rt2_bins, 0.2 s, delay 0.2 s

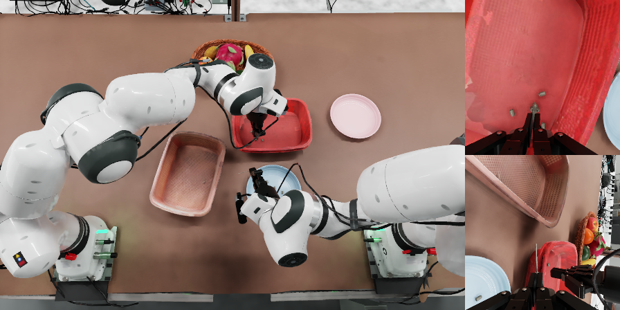R 190 -46 135, 79 21 -58, 56 14 82, 4. L 364 -66 65, -15 -4 -99, -95 -27 16, 5. Camera -89 23 1049, 35 0 -94, -1 -100 0

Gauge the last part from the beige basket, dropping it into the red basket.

0 126 128 129 141 135 117 255 129 135 148 129 123 129 193
